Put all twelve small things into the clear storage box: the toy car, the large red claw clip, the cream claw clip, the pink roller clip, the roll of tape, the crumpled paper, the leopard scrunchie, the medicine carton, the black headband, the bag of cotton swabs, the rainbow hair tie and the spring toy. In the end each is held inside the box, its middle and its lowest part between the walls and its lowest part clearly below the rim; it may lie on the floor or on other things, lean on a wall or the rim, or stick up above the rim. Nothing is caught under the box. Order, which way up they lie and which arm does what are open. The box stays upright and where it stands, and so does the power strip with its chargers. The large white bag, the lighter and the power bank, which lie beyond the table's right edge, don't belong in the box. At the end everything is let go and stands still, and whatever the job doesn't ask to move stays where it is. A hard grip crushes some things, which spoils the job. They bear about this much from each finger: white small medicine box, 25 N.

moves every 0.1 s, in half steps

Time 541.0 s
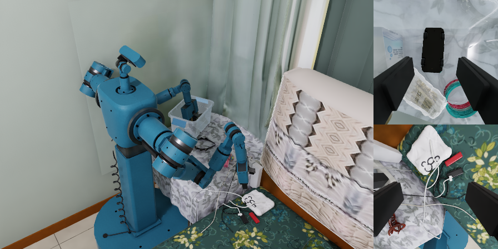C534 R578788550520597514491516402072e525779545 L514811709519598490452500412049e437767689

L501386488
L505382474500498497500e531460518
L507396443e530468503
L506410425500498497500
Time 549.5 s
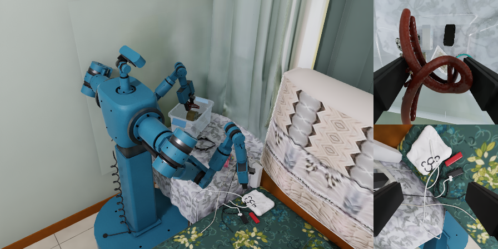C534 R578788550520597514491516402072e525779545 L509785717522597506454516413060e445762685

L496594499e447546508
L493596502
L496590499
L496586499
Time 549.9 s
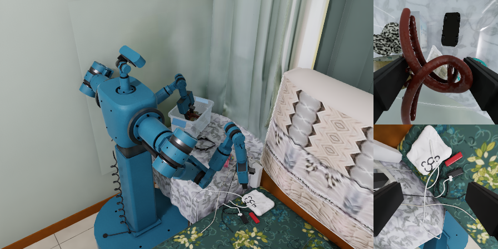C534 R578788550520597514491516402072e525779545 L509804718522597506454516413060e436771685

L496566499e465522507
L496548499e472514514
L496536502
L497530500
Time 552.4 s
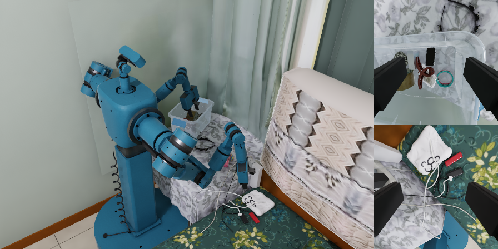C534 R578788550520597514491516402072e525779545 L516779694525597506450518416066e448761682

L545500389504512498495
L546500387502512497494
L545500386502510497495
L545500386502510497493e523480469
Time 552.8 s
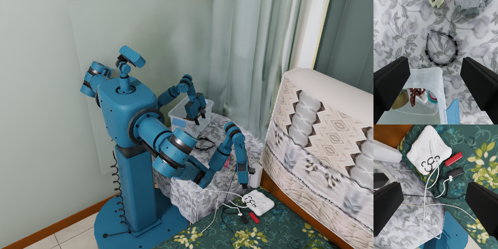C534 R578788550520597514491516402072e525779545 L527779667528596506443521421058e453758670

L546502387502510497495e523470492
L546508397505510496493
L547516393505512496495
L547534400504512495494e526454509
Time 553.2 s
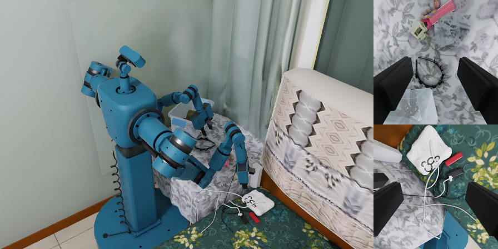C534 R578788550520597514491516402072e525779545 L536782646530595506439524425052e458752668

L548548411505512496495e526452509
L538566441506510499500
L530576463504508498500
L517564480501506498500
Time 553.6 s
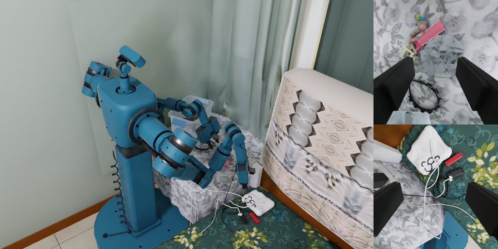C534 R578788550520597514491516402072e525779545 L545796631534594505433528431048e461746668

L508546496
L504524498e502494511
L500506500e505488514
L502498504
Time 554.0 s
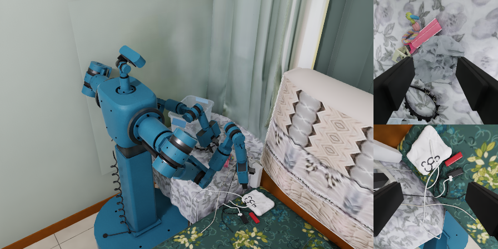C534 R578788550520597514491516402072e525779545 L546801630533594505433528431048e461747668

hold
hold
L512518504501502498500
L521538508
L523548509
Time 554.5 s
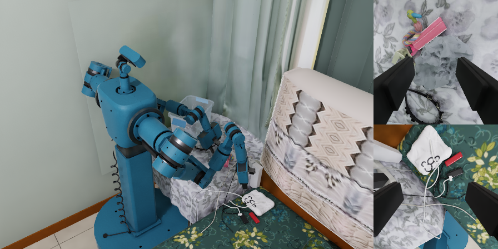C534 R578788550520597514491516402072e525779545 L549805632534594505433529432048e461747668

L522554507e505494496
L512546504e505492504
L502532507
L500516503498480493500
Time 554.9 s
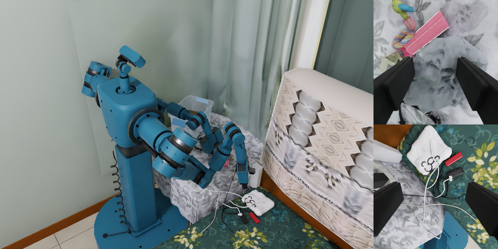C534 R578788550520597514491516402072e525779545 L552813632535593506435529430048e461747667

L499504502491462488500
L497500500489450484500e492514501
L499500502490442483500e493512492
L500500503495450484500
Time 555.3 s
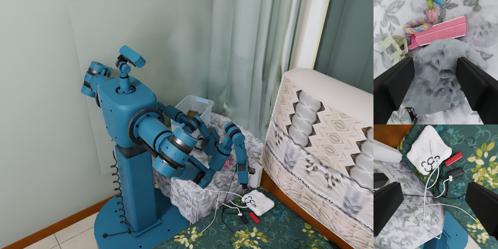C534 R578788550520597514491516402072e525779545 L552813634542590514466529410048e459750666

L498500499496456485500
L497502498499476492500
L498502496
L500480500e510482513
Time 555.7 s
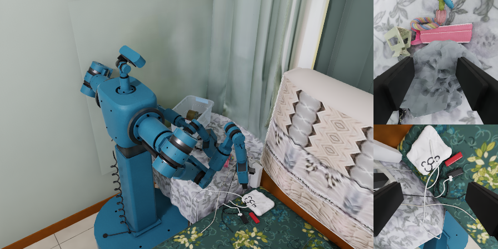C534 R578788550520597514491516402072e525779545 L551813633544587520486529405048e458752663

L500460500e516472519
L503456502
L501462498
L500478500
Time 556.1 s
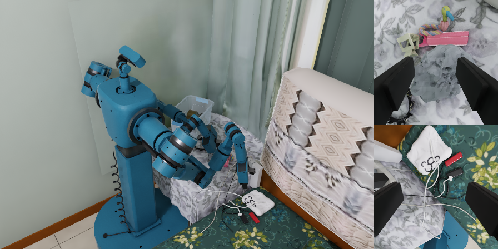C534 R578788550520597514491516402072e525779545 L551806633544587521486530406048e460748665

L502494501e506490509
Le504492508
hold
hold
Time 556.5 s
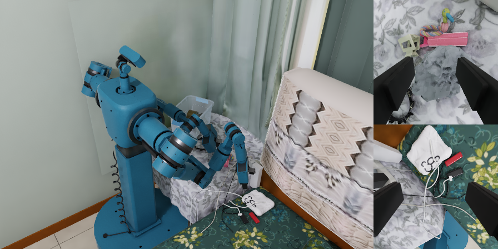C534 R578788550520597514491516402072e525779545 L551805633544587521486529405048e461747667

hold
L498480503494500501500
L496460509490498503500
L489460529471490509505
L482468541453484513505e488484586
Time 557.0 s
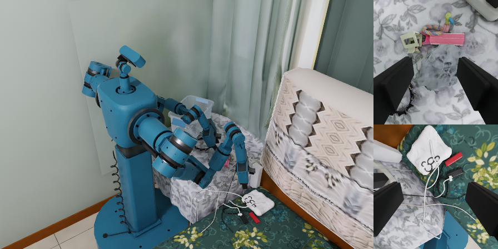C534 R578788550520597514491516402072e525779545 L549799635541591512488518402050e461745672

L479482555448482513509e477492595
L479490559446482515507
L478498556445480517509
L479500555446480515507
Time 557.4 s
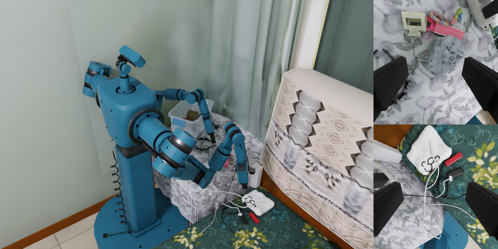C534 R578788550520597514491516402072e525779545 L544797648529592475504472404064e454746690

L483508540445482514508
L487518528444480515505
L499532502449482515500
L509544477455484514500
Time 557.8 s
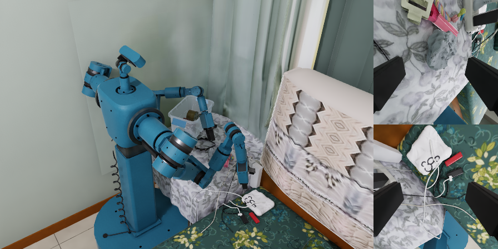C534 R578788550520597514491516402072e525779545 L543802651525579444521439423070e449750694

L511538468467490511500
L509530472481494506500
L505514484490496503500e504498495
L501504496e501496506
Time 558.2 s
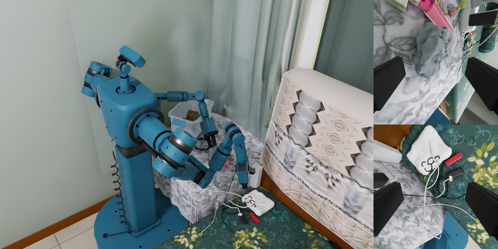C534 R578788550520597514491516402072e525779545 L544807645525572435526430433070e450752690

hold
hold
hold
L505514486
L510530473501500498500
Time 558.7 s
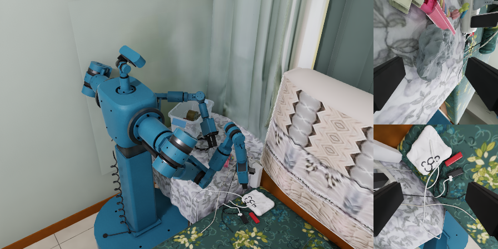C534 R578788550520597514491516402072e525779545 L545809645525572435526430433070e451751689

L515540464
L515544459
L509532467
L507522478
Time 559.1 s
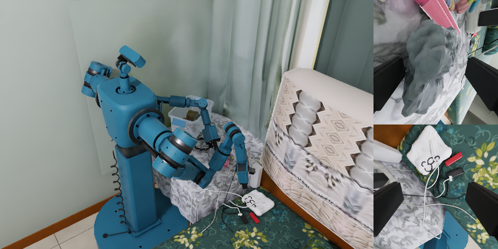C534 R578788550520597514491516402072e525779545 L548817638526572436526431433070e454752682

L504510488502500501493
L501502496500500500493
L500500500500500500485
L500500500500500500485
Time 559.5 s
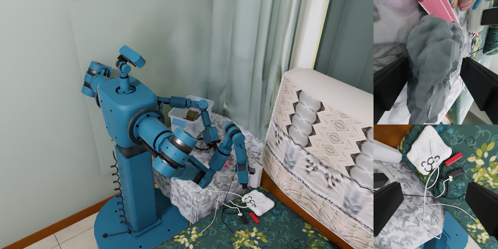C534 R578788550520597514491516402072e525779545 L548818637525572436526431432056e455752680

L500500500500500500485
L500500500500500500485
L500500500500500500485
L500500500500500500485
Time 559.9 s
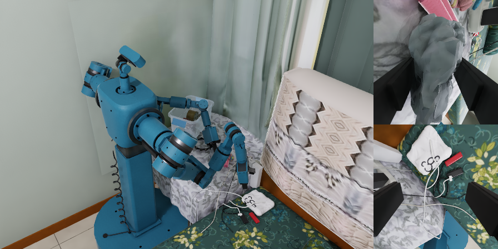C534 R578788550520597514491516402072e525779545 L548818637525572436526431432043e455752681

L500500500500500500493
L500500500500500500493
L500480500500500500493
L500462500
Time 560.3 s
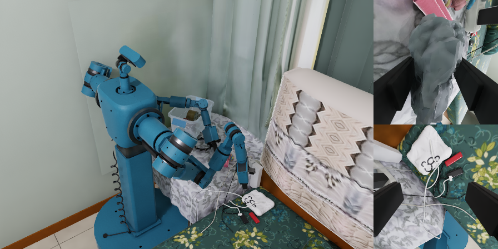C534 R578788550520597514491516402072e525779545 L548815636525572435526431433043e454751682

L500438500e495484541
L500420503e497476548
L494412515
L490406520
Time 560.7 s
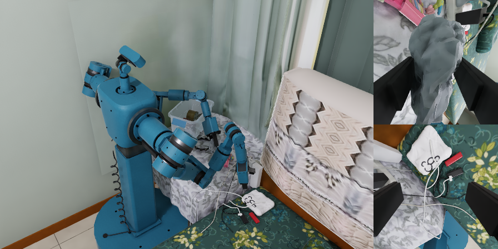C534 R578788550520597514491516402072e525779545 L547798637525572436526431433043e453747691

L485420534
L479432545
L481454538
L487472530
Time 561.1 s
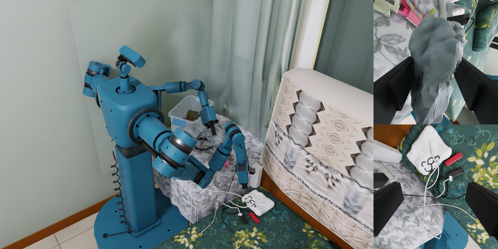C534 R578788550520597514491516402072e525779545 L543786645525572436526431432043e451744699

L492488517
L498496506
hold
hold
L500498503501502498490e500500500
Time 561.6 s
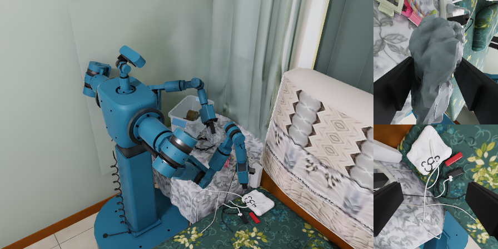C534 R578788550520597514491516402072e525779545 L542785646525572436526431432043e450744700

L500494510506506495490e501498498
L497486520513514490490e504496498
L495478534518522483490e507494498
L495470544523526479490e509492494
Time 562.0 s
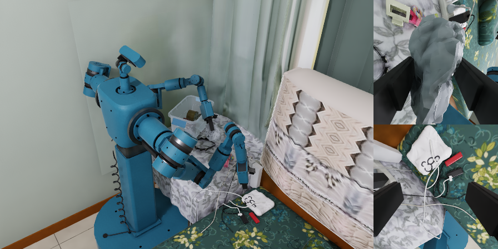C534 R578788550520597514491516402072e525779545 L541782653524577441511438423043e451743700

L493466552527530480490e510490493
L491462563530532480490e514488491
L489458572531534478490e513490492
L483458577532536481490e514490491
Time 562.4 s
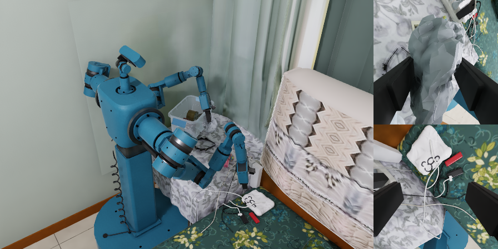C534 R578788550520597514491516402072e525779545 L538774667523586454481458411044e453741698

L476458582532536484490e516490489
L469458582530534487490e514490488
L463460580529532491490e514490488
L457462575525532496490e515488486
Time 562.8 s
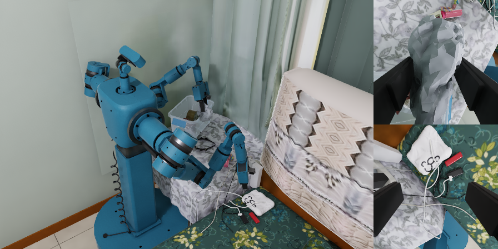C534 R578788550520597514491516402072e525779545 L530766686520593469455481413044e456739696

L452466569520530500490e515488486
L448470561516526502490e514492485
L447474551512524504490e512494487
L449478539509520504490e511494488
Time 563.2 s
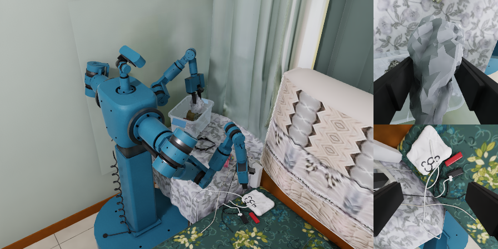C534 R578788550520597514491516402072e525779545 L519760698512597477438489422044e459737693

L453484530506518505490e508496489
L460488520504514505490e507494490
L470490513501510506490e508496493
L484494508500506503490e504496495
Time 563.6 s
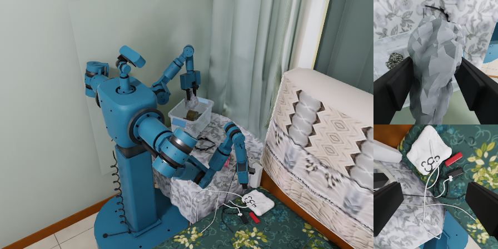C534 R578788550520597514491516402072e525779545 L511758703506598479432489428044e461736692

L494498501e501500498
hold
hold
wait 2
L500526500
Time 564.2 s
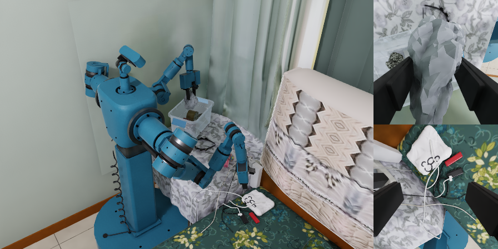C534 R578788550520597514491516402072e525779545 L511758703507598479431489428044e460737692

L500550500
L497580500
L497600500e456562512
L496610499e452564514
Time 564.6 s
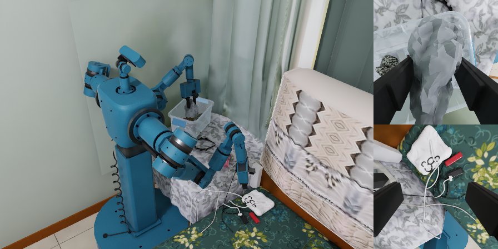C534 R578788550520597514491516402072e525779545 L511775702507597479431489428044e454747691

L495612504
L496610499
L496606499
L496586499
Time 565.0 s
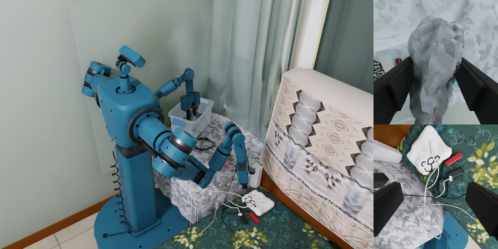C534 R578788550520597514491516402072e525779545 L511797702507598479431489428044e447758690

L496566499e473522510
L498546499e476514515
L496536502
L497520500499502502525
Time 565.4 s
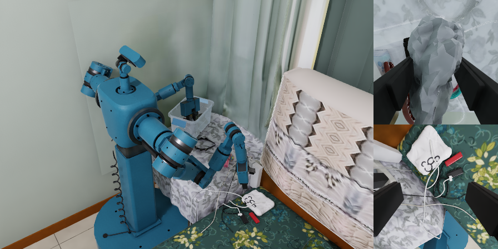C534 R578788550520597514491516402072e525779545 L511806702506598479431489429049e443761691

L497506500497502500525
L500500500500500500515
hold
hold
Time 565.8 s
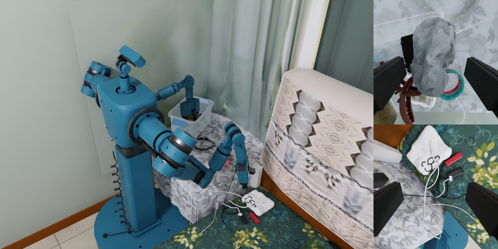C534 R578788550520597514491516402072e525779545 L511807702506597478430488429068e443761692

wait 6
L498476506
L497452510
L502420507500498497500
L506398502500496497500
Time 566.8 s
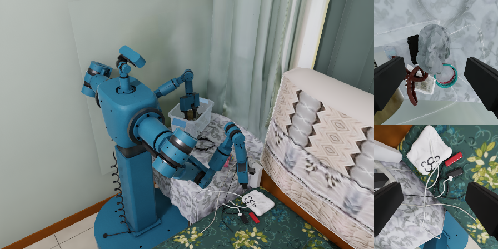C534 R578788550520597514491516402072e525779545 L510795704506597478431488428068e446757693

L531406465501484496495
L552420429503472492495e536474472
L564448408503468492491e531488455
L567470403503464492492
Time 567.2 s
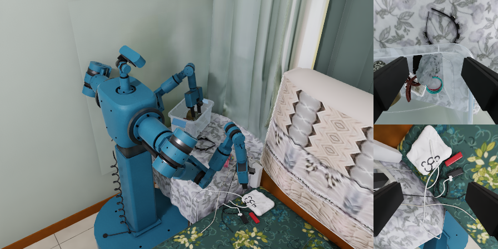C534 R578788550520597514491516402072e525779545 L521780689515597483449493414060e453752687

L570486395503464490490
L571498394503464490492
L570514395502462491490e513504442
L569524397502462491492e505496476
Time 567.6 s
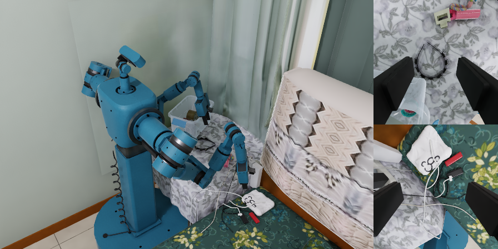C534 R578788550520597514491516402072e525779545 L537780667527596490477497403048e457753672

L563550415505462494491
L562572426505464494493
L547584447502470494495
L533592472504478495500
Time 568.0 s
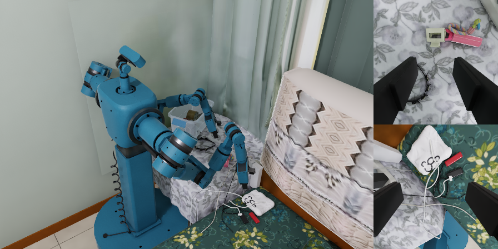C534 R578788550520597514491516402072e525779545 L550795653534594500502499400040e457753669

L520574487502486497500
L508552496503492500500e497500510
L504524498e501494516
L501506506
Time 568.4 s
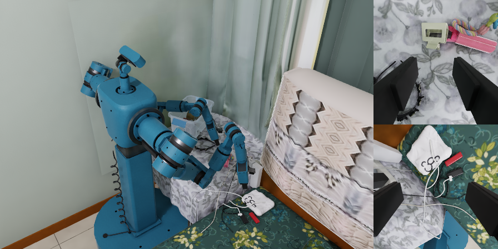C534 R578788550520597514491516402072e525779545 L551805652534594503508500400040e456754669

hold
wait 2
L508518503499504502500
L518536506499508502500
L522552507500506500494
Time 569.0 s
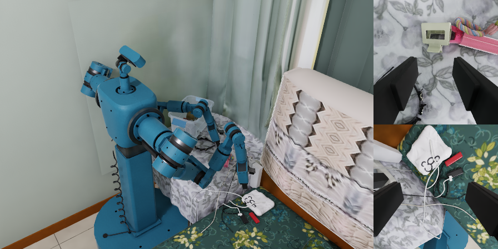C534 R578788550520597514491516402073e525779545 L553809653534594502505500400040e456754669

L525564506500506500494e510484503
L520558503e513480502
L517546510
L512534501
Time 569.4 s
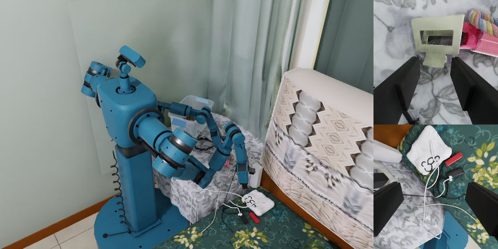C534 R578788550520597514491516402073e525779545 L558822654534594501502500400035e459751667

L508524499
L504512501500500500465
L500502503500500500465
L499500502500500500478
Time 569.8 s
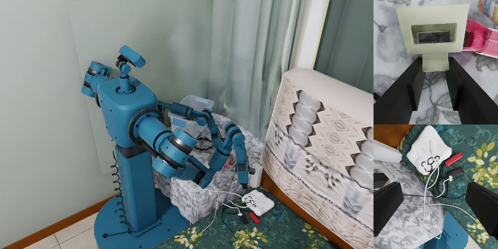C534 R578788550520597514491516402073e525779545 L559824653534594500502500400023e460749667

L500500500500498500478
L500502500500498500478
L500480500
L499458502
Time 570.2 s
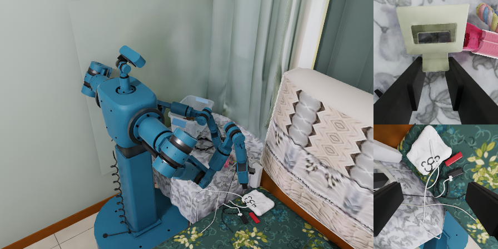C534 R578788550520597514491516402073e525779545 L559821653534594500502500400023e460748668

L502430501
L503410502e517456545
L498400516500516500490e513448567
L491400536503530500490
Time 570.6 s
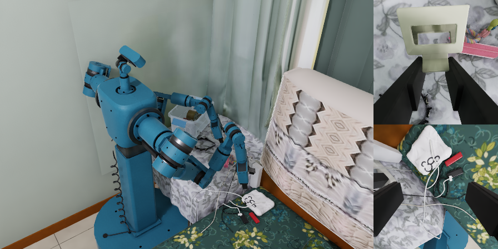C534 R578788550520597514491516402073e525779545 L558803655533594498494500400023e462741678

L487420548500540497490
L482440554500548497490
L484462548500536500490
L491478533500524500490e494474538
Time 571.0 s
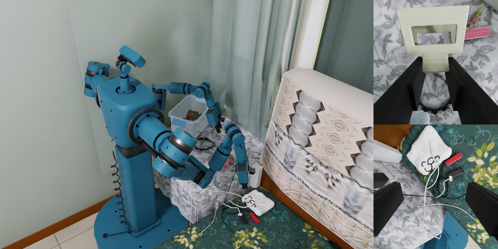C534 R578788550520597514491516402073e525779545 L555792664531594487464500407023e460735691

L496490515500510500490e496482522
L500498507
hold
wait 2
L503496510501500498490e500500500
